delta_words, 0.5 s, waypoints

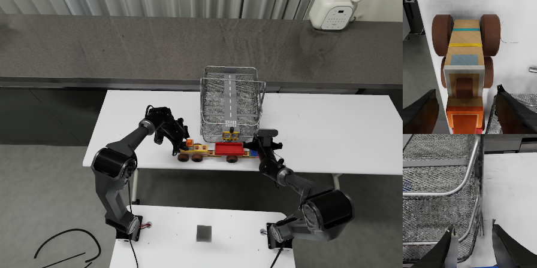R 241 803 486, 2 46 89, 100 1 -3, 32. L -72 822 463, 37 93 0, 5 -2 100, 52. Camera 938, -1 85 53, 100 1 0

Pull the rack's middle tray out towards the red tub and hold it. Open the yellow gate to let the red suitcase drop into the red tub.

R right 2 up 7 away 2 tipaway 2 tipright 1 open 1 L right 13 up 78 near 12 tipaway 13 cw 14 tipright 4 close 6
